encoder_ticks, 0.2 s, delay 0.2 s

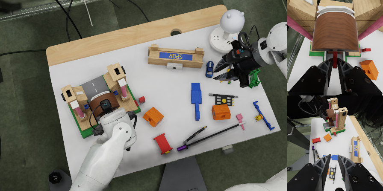R joints -22 -14 4 -71 37 -9 70, 402 -372 274, 10 59 -80, 99 -17 0, 19. L joints 79 -90 -47 -90 -74 36 84, 379 -3 133, 38 7 -92, 19 -98 0, 10. Camera 83 -37 1230, 31 -8 -95, -26 -96 0
1793,1886,2098,1240,2466,1949,2849,19,2947,1025,1512,1019,1209,2457,2998,10

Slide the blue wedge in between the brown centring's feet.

1793,1886,2098,1240,2466,1949,2849,20,2954,1006,1482,1043,1251,2477,2967,0
